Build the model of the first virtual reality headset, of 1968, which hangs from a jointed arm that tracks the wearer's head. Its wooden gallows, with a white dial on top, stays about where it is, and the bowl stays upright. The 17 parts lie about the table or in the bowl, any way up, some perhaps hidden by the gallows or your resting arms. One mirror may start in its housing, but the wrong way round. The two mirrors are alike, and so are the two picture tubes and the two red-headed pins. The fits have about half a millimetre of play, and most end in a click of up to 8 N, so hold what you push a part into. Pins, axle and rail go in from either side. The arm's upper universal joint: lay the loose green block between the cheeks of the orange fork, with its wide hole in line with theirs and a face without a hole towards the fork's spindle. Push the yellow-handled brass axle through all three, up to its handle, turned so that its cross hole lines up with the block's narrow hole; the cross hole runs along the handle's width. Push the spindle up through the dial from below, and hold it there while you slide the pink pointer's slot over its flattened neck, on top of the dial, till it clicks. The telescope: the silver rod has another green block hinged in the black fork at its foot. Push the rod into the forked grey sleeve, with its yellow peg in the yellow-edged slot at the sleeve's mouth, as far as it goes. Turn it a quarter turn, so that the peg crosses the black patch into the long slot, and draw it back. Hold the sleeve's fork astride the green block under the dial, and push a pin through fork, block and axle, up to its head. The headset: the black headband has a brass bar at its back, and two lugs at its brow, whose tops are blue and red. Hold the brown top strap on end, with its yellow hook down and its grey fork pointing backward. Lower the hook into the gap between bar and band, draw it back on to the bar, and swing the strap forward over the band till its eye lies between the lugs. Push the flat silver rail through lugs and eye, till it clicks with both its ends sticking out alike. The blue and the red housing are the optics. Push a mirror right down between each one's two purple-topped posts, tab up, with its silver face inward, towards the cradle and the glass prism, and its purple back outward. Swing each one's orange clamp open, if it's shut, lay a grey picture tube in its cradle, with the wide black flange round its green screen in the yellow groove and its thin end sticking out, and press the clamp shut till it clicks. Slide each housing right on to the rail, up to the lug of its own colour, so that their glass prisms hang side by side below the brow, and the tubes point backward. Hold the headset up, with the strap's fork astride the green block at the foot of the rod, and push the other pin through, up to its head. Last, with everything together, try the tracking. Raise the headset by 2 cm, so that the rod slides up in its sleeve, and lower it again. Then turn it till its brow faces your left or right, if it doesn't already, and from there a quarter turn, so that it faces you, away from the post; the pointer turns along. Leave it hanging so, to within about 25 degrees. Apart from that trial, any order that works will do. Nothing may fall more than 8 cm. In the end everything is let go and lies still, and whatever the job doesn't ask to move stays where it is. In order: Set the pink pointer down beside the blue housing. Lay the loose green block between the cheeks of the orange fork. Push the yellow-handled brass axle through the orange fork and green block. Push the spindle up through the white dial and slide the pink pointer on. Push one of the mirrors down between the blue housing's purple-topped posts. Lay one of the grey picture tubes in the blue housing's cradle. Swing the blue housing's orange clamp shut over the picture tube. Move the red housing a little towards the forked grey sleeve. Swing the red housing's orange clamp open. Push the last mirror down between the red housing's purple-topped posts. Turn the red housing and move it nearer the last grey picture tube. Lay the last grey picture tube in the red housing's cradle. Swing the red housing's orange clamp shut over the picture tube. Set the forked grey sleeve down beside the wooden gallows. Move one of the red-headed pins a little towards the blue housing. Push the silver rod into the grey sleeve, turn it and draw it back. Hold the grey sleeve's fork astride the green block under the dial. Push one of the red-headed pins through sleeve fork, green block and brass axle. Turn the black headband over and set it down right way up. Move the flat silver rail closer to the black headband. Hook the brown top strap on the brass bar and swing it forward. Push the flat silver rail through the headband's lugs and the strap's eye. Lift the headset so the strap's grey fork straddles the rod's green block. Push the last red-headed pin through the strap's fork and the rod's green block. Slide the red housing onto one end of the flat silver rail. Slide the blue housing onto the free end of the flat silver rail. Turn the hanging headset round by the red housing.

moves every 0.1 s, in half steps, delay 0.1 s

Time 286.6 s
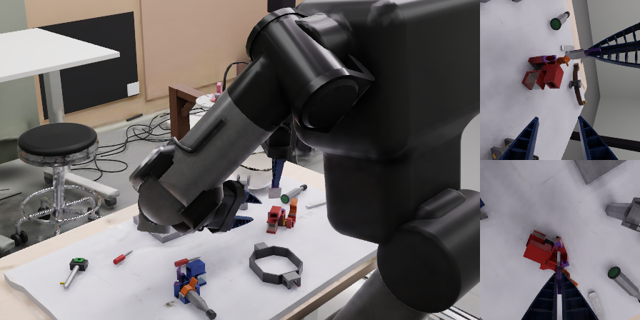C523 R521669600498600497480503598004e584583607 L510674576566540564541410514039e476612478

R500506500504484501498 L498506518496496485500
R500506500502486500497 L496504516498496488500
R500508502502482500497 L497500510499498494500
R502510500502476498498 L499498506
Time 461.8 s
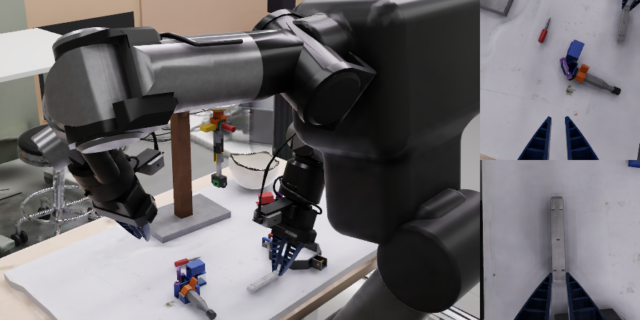C523 R520692541474593474429500571014e595612587 L456655512525587543587500451014e459558431

hold
R500502502
R500506502
R500508500
R500508498
R500506498
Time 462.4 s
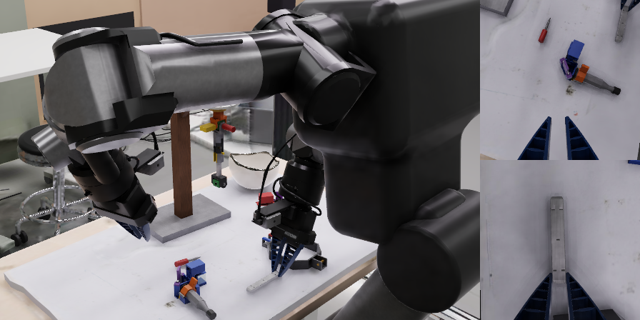C523 R519693542473593474430499571014e595612587 L456655512525587543587500451014e459558431

hold
R500500500
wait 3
R500500500500500500514
R500500500500500500512
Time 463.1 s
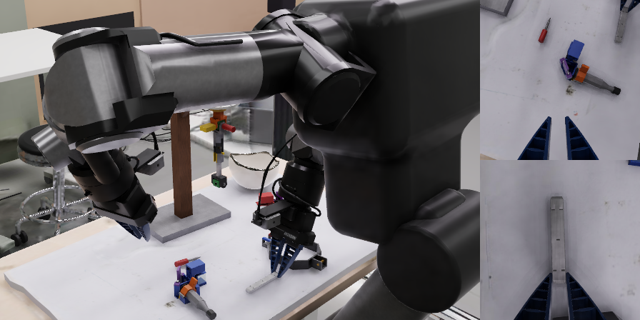C523 R519693542473593474430499571015e594612587 L456655512525587543587500451014e459558431

R500500500500500500509
hold
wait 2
R511460509
R522422521
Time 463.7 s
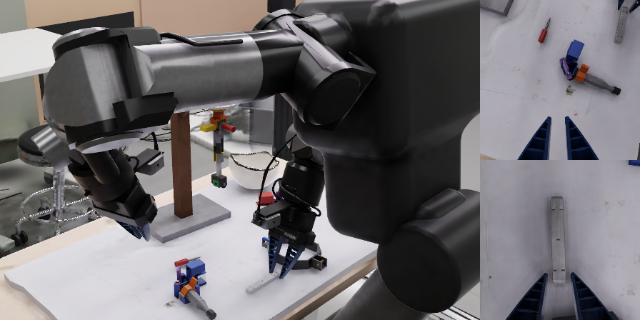C523 R521691541474593474429500571025e595611588 L456655512525587543587500451014e459558431

R509400521
R500396512
R496392503
R495394505
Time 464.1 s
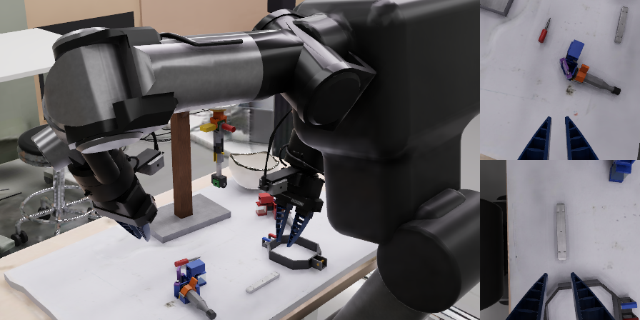C523 R523673544475593474430501571025e596605594 L456655512525587543587500451014e459558431

R493436505e478460533
R491478505e487472523
hold
hold
